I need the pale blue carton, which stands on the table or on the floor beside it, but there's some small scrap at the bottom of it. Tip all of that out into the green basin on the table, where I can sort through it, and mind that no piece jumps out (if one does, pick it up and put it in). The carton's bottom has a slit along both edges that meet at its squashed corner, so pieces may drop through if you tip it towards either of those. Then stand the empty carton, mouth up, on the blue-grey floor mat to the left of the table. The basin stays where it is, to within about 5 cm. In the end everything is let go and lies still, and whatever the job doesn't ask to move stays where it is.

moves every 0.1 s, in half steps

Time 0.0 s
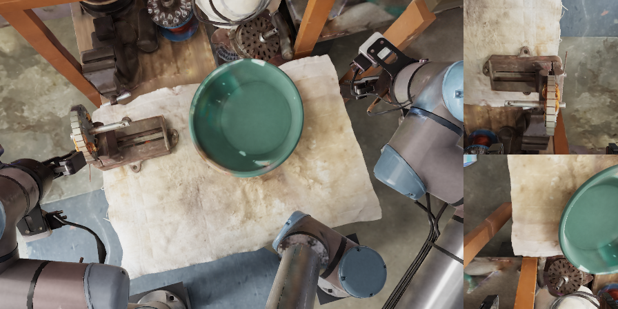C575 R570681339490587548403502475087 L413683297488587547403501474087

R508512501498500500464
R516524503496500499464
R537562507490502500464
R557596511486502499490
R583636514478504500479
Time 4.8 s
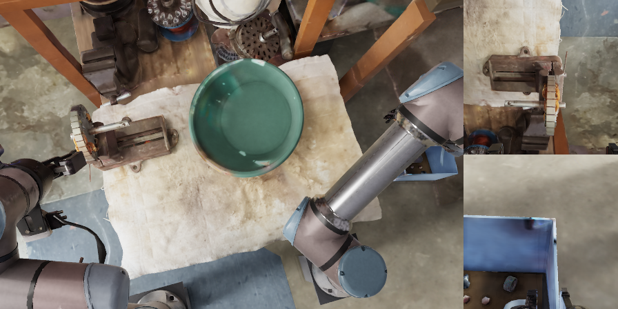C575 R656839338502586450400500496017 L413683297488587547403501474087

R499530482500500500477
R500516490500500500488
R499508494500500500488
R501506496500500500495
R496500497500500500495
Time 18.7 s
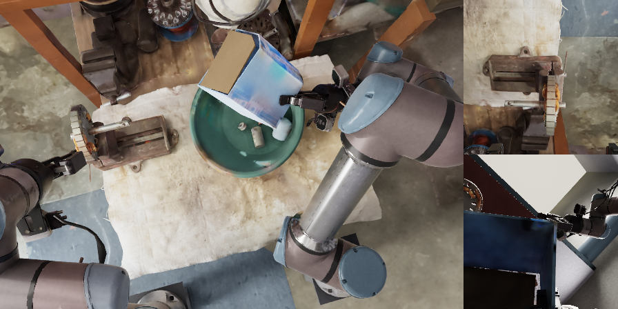C575 R531717343413455480547434442005 L413683297488587547403501474087

R548516485510500532494
R545514486510500530494
R545512486510500530494
R541510487509500528494
R537508489507500526494
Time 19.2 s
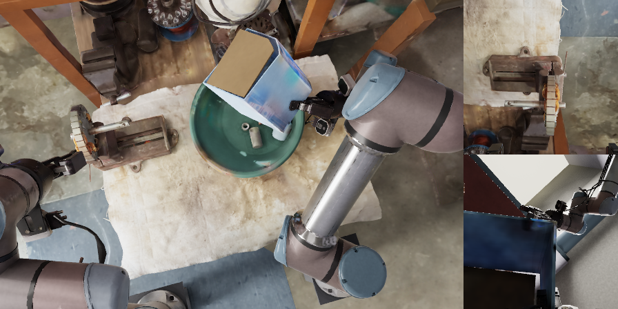C575 R537719341421443478557445439005 L413683297488587547403501474087

R526506493505498519494
R517502495504498513494
R511500498502498509494
R506500499
R504498499
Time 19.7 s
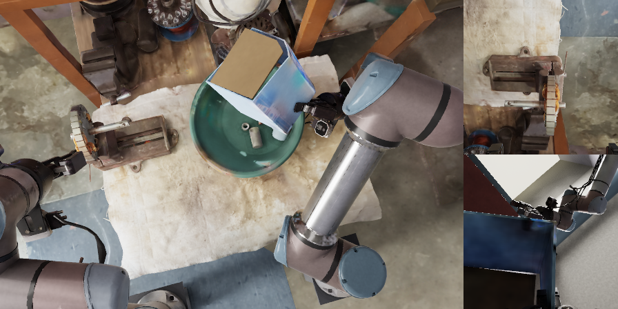C575 R540720340425439476560450438005 L413683297488587547403501474087

hold
hold
hold
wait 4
R498498500497502493494
R496494499496502487494
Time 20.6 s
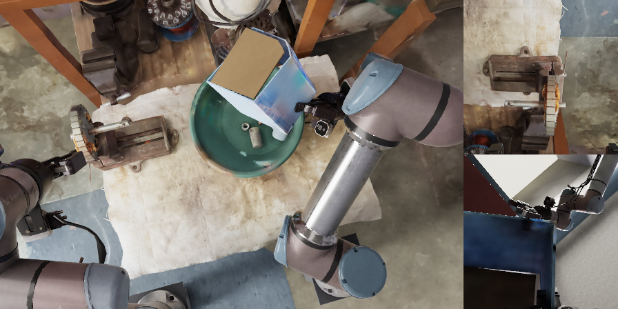C575 R540719340425438476561450438005 L413683297488587547403501474087

R493482497491502470494
R489470494486502455494
R483454493480502433494
R480442490477504418494
R474434489473504407494
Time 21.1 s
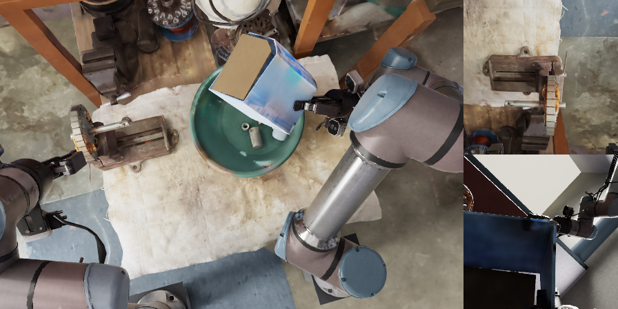C575 R538714339411458480545432443005 L413683297488587547403501474087

R467432490472506399494
R459434488471506397494
R452438487471506395494
R442444485469506394494
R434450483469504394494
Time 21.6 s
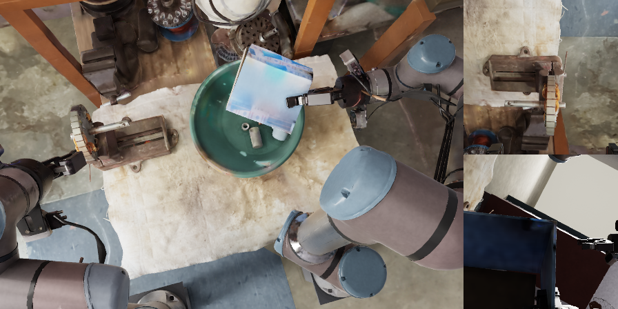C575 R531705336402508483501411455005 L413683297488587547403501474087

R422458483469504396494
R414466484469506396494
R404476480469508396494 L506502499500500500465
R398484479468512398494 L511502498500500500465
R388492477466520400495 L530508493498498500465
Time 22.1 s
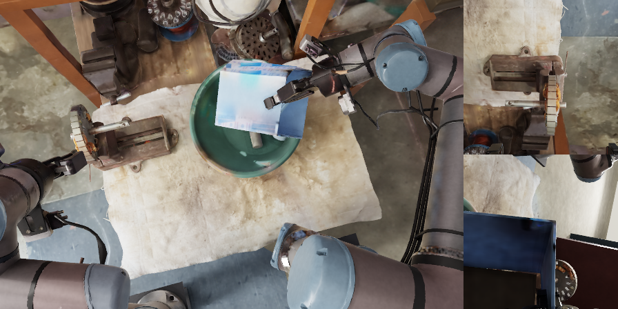C575 R519702333418553478454416471005 L414683297488587547403501474081

R380500477466526400494 L543512490498496500490
R370510475463532403495 L566518484494490497478
R365518472461538405495 L585522480493484497492
R357526471458546409494 L599526472489478496500
R353536468457552415495 L608528466487474495500
